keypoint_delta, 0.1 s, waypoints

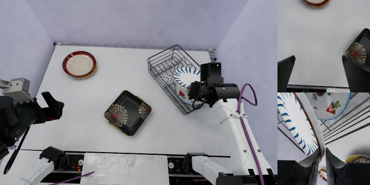R 255 591 328, 20 86 46, -30 50 -81, 10. L -326 516 214, 1 52 86, 99 -15 8, 92. Camera 789, 2 88 47, 100 -2 0

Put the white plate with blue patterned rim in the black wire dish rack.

R513511501510499495513491512 L500500500500500500500500500
